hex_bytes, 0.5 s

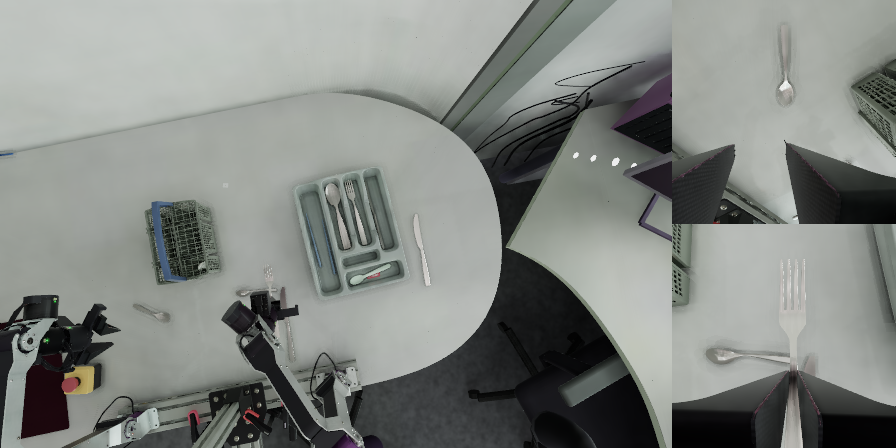R -181 984 -115, -6 94 35, 99 1 15, 7. L -574 913 -200, 27 96 -12, 42 -1 91, 34. Camera 1094, 0 99 10, 100 0 0

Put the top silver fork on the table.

62F55977B80D7FA7F0FFF8008008008008008009DC
